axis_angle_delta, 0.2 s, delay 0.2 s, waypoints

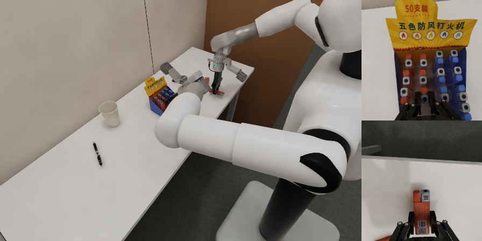R 475 -252 35, -1 1 -100, -18 98 1, 24. L 589 9 82, 67 -1 -74, -1 -100 0, 13. Camera 64 535 750, 44 -51 -74, -77 -64 -1

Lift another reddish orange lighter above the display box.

right position: 0.3 2.8 5.0; rotation: 0.40 0.31 -0.86 13.4; gripper: 0.0
left position: -0.1 0.2 0.6; rotation: 0.34 0.89 -0.29 0.3; gripper: 1.8
